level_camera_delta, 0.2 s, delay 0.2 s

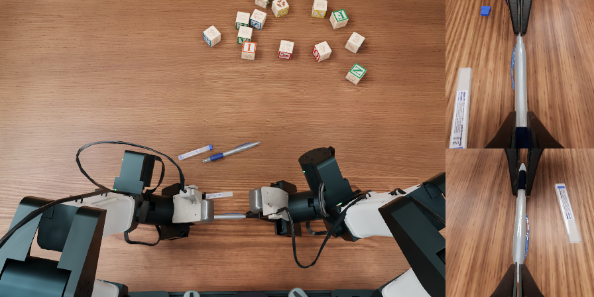R 64 877 150, -83 56 -4, -5 0 100, 4. L -28 881 148, 80 60 0, 1 -2 -100, 11. Camera 898, 0 95 32, 100 0 0

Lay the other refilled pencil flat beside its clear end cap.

R502505501500500499497 L499502500500500501498
